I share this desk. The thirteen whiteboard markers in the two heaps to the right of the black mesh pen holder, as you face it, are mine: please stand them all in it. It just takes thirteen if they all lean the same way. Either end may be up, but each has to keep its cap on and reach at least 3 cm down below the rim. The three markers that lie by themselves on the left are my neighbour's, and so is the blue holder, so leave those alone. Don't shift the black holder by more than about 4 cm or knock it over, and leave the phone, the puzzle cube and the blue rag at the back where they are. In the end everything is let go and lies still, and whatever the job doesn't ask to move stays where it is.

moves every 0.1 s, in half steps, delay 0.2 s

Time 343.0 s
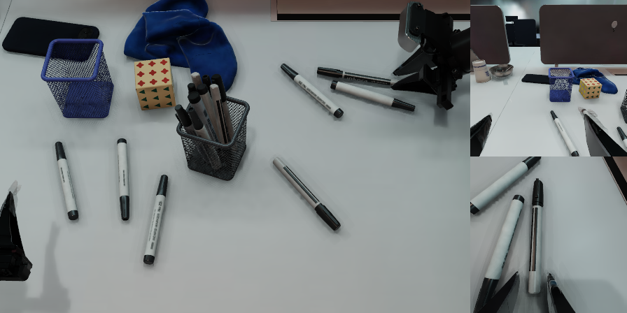C558 R561669392433572517523499597029 L425631319504499600600498496088

R488496494496500508484
R492496496496500508488
R493496495497500505488
R493496495497500505488
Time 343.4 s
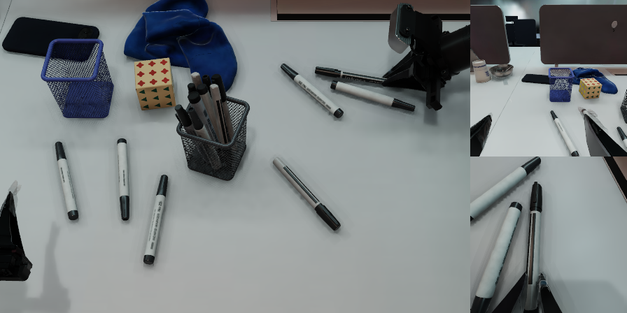C558 R558670392431571516522499597013 L425631319504499600600498496088

R493498495497502505490
R493498495497502505490
R499464496501500504490
R505432493507500502490
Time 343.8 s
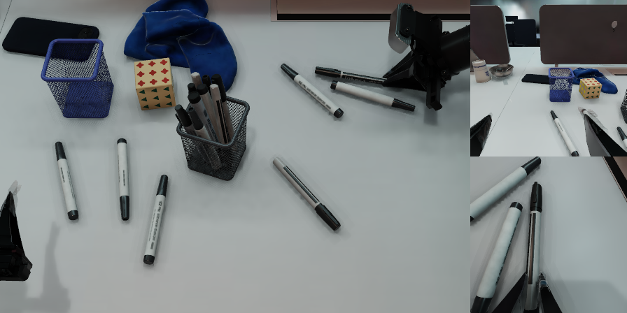C558 R558670392431570517523499597013 L425631319504499600600498496088

R488410476518486491490
R471404461525472477490
R451410452530458468490
R435424445529452463490
